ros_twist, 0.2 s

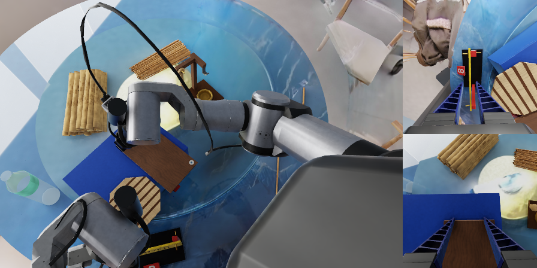R 550 -88 132, 48 2 -87, 5 -100 0, 69. L 308 132 128, 4 15 -99, 82 -57 -5, 33. Camera 161 37 825, 31 -34 -89, -74 -67 0

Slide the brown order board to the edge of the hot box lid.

right_twist: {linear: {x: 0.005, y: 0.000, z: 0.005}, angular: {x: 0.01, y: 0.00, z: 0.00}}
right_gripper: {position: 0.070}
left_twist: {linear: {x: 0.000, y: 0.000, z: 0.000}, angular: {x: 0.00, y: 0.00, z: 0.00}}
left_gripper: {position: 0.033}
